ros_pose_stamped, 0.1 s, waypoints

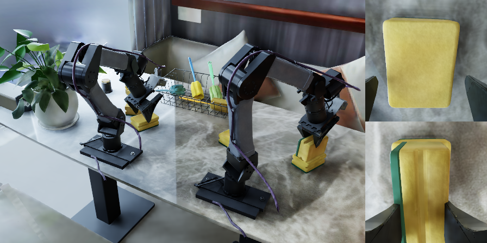R 258 -396 93, 40 -20 -89, -45 -89 0, 34. L 194 231 55, 40 -18 -90, -39 -92 1, 87. Camera -791 -494 757, 75 42 -52, 48 -87 0
right_pose: {position: {x: 0.2580, y: -0.3957, z: 0.0926}, orientation: {x: 0.947, y: -0.224, z: 0.225, w: 0.053}}
right_gripper: {position: 0.0342}
left_pose: {position: {x: 0.1943, y: 0.2305, z: 0.0546}, orientation: {x: 0.955, y: -0.193, z: 0.220, w: 0.051}}
left_gripper: {position: 0.0866}

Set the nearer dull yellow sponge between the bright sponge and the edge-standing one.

right_pose: {position: {x: 0.2577, y: -0.3955, z: 0.0921}, orientation: {x: 0.947, y: -0.224, z: 0.224, w: 0.052}}
right_gripper: {position: 0.0224}
left_pose: {position: {x: 0.1974, y: 0.2296, z: 0.0369}, orientation: {x: 0.950, y: -0.214, z: 0.222, w: 0.056}}
left_gripper: {position: 0.0870}
